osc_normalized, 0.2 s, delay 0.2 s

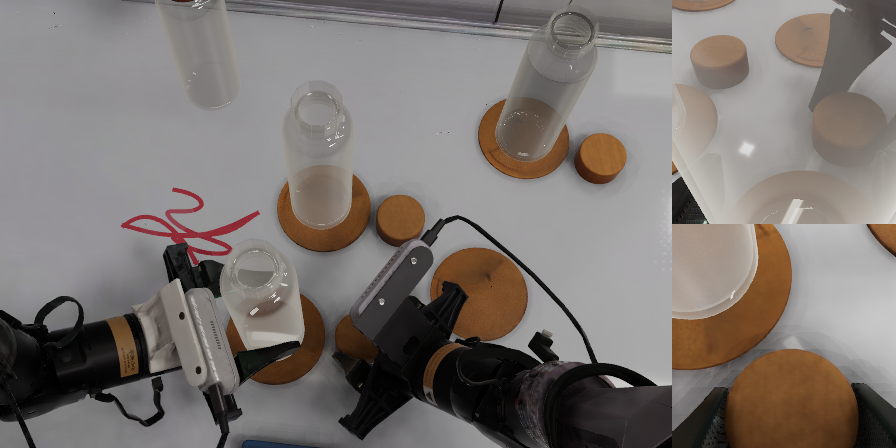R 262 -44 27, 36 55 -76, 84 -54 1, 49. L 266 40 77, 40 -83 -40, -90 -43 -1, 62. Camera 68 -36 855, 35 3 -94, 9 -100 0

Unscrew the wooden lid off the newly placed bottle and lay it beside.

[0.001, -0.003, -0.009, 0.000, 0.007, 0.005, -0.47, 0.000, 0.000, 0.000, 0.000, 0.000, 0.000, 0.10]
